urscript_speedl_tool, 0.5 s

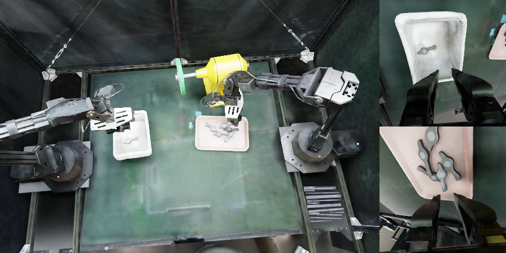R 176 993 355, 14 91 -39, 24 35 90, 24. L -244 894 296, 25 97 5, 95 -26 17, 22. Camera 1044, -1 95 32, 100 1 0

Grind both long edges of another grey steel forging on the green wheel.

speedl(in_tool([0.000, 0.000, 0.000, 0.00, 0.00, 0.00]), a=5) # right
rq_move(154) # right
speedl(in_tool([0.000, 0.001, -0.001, 0.00, 0.00, 0.00]), a=5) # left
rq_move(158) # left
